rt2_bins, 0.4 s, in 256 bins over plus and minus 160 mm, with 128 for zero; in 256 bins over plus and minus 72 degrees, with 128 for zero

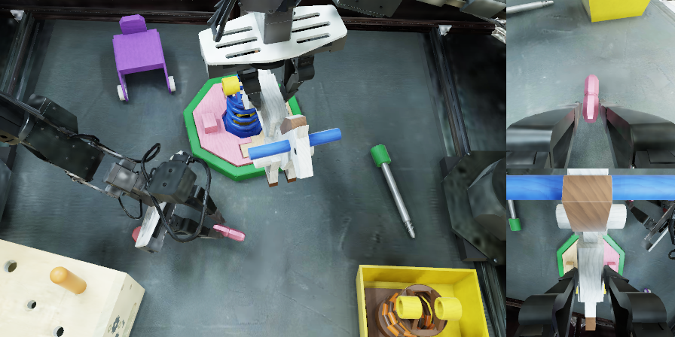R 48 -51 260, 1 -2 -100, -27 96 -2, 26. L -53 16 54, -24 -82 -52, -96 27 0, 15. Camera -261 -11 699, 44 -4 -90, 1 -100 5

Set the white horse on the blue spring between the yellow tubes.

0 164 138 132 128 129 128 255 128 128 128 128 128 128 255
